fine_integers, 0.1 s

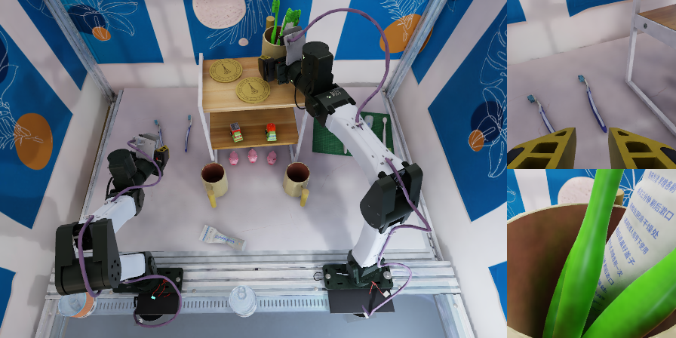R 512 -79 403, 89 44 -16, 44 -90 0, 82. L 375 289 167, 91 -29 -30, -32 -94 -8, 20. Camera -164 -7 960, 50 0 -87, -2 -100 -1
51241,-7877,40326,-21337,-4932,-18132,8151,37510,28883,16731,23851,-4699,17723,2003

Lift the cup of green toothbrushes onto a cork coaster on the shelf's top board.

51249,-7894,40780,-21243,-4874,-18253,6550,37517,28881,16747,23840,-4706,17736,2118
